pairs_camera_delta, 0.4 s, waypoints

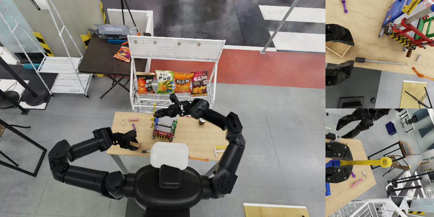R -57 44 1310, -89 20 42, 21 -63 74, 10. L -190 271 1345, 48 34 80, 18 86 -48, 40. Camera 1408, 3 -52 -85

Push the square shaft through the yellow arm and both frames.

R: position x=+0 y=+0 z=-1 grip=-10 | L: position x=+35 y=+27 z=+20 rotation rx=-3.1 ry=-8.7 rz=+11.9 grip=-1
